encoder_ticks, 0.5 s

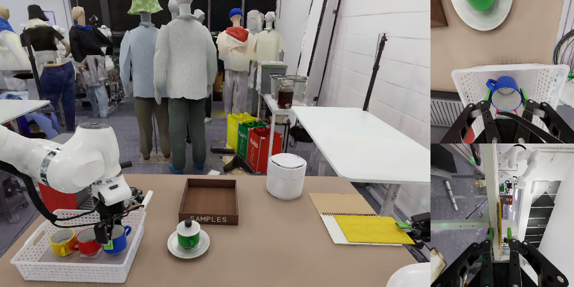R joints -55 63 9 -72 48 61 128, 478 -640 7, 3 100 1, 0 -1 100, 34. L joints -35 -20 13 -154 7 135 64, 364 260 59, 0 1 -100, -100 2 0, 67. Camera -240 -25 624, 92 0 -40, 1 -100 1
1425,2764,2148,1224,2590,2739,3504,34,1653,1815,2191,298,2124,3582,2777,67

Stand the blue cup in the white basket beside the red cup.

1429,2762,2147,1223,2587,2740,3502,0,1652,1822,2193,296,2124,3591,2783,82
